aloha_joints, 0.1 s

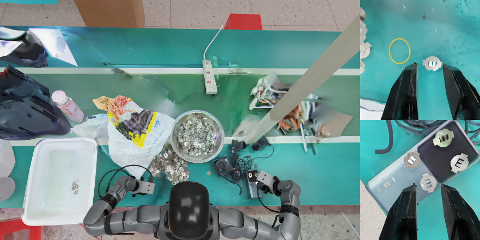R joints 24 -75 -11 10 21 -2 66, 154 -341 70, 18 34 -92, 87 -49 -1, 24. L joints 22 82 -10 -25 -2 2 -50, 111 189 18, -6 -43 -90, -99 12 1, 26. Camera 26 46 1149, 37 0 -93, 4 -100 2
[0.376, 1.429, -0.168, -0.445, -0.043, 0.038, -0.874, 0.33, 0.410, -1.314, -0.199, 0.181, 0.363, -0.037, 1.149, 0.30]

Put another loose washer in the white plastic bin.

[0.356, 1.406, -0.206, -0.420, -0.008, 0.023, -0.875, 0.29, 0.353, -1.439, -0.170, 0.101, 0.410, 0.012, 1.297, 0.40]
